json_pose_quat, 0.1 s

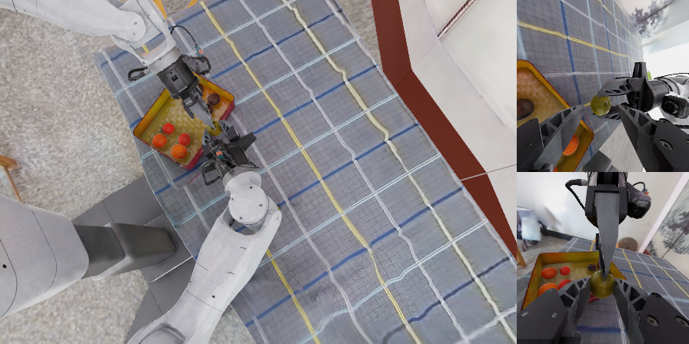R 402 92 125, 8 92 -38, 98 0 20, 32. L 398 109 142, 13 -73 -67, -16 -68 72, 51. Camera 360 -189 878, 10 17 -98, 86 -51 0
{"right": {"position": [0.402, 0.092, 0.125], "rotation": [0.332, -0.547, -0.623, -0.449], "gripper": 0.032}, "left": {"position": [0.398, 0.109, 0.142], "rotation": [0.397, 0.912, -0.047, 0.091], "gripper": 0.051}}

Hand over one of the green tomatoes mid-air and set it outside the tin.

{"right": {"rotation": [0.332, -0.547, -0.624, -0.449], "gripper": 0.029}, "left": {"position": [0.399, 0.103, 0.135], "rotation": [0.396, 0.913, -0.046, 0.091], "gripper": 0.052}}
